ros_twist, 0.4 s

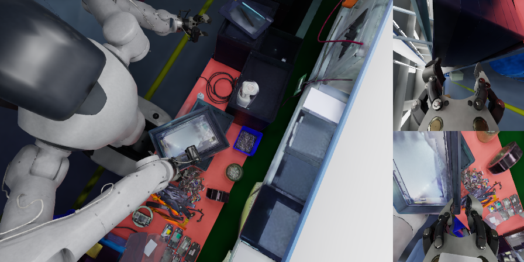R 337 -41 238, 19 25 -95, 80 -60 0, 25. L 99 676 176, 82 54 -22, -1 -37 -93, 71. Camera 417 -51 1098, -11 21 -97, 88 47 0

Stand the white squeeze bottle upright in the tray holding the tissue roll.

right_twist: {linear: {x: 0.000, y: 0.000, z: 0.000}, angular: {x: 0.00, y: 0.00, z: 0.00}}
right_gripper: {position: 0.026}
left_twist: {linear: {x: -0.008, y: -0.056, z: -0.050}, angular: {x: -0.25, y: 0.07, z: 0.05}}
left_gripper: {position: 0.072}
